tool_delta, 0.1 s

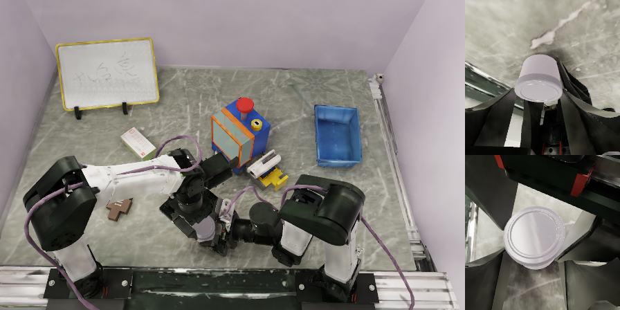R -35 914 313, -95 26 19, 20 -1 98, 60. L -47 876 318, -2 100 0, 66 1 75, 63. Camera 938, 3 86 52, 100 -4 0

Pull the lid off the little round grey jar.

R493500498499496502482 L502499494499499488486
